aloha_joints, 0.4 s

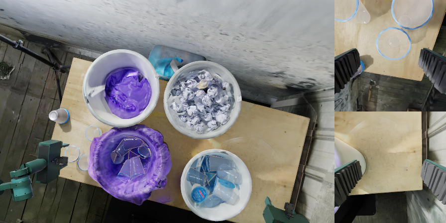R joints -76 61 116 -122 31 128 10, 446 -458 274, 28 0 -96, -4 -100 -1, 80. L joints 60 41 -42 -110 -52 84 18, 360 423 158, 12 -11 -99, -98 -18 -10, 80. Camera 623 47 1384, 4 1 -100, 30 -96 0
[1.045, 0.718, -0.739, -1.928, -0.904, 1.469, 0.317, 1.00, -1.322, 1.062, 2.024, -2.121, 0.539, 2.227, 0.168, 1.00]

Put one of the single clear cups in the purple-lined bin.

[0.912, 0.846, -0.623, -1.757, -0.943, 1.597, 0.494, 1.00, -1.322, 1.062, 2.024, -2.121, 0.539, 2.227, 0.168, 1.00]
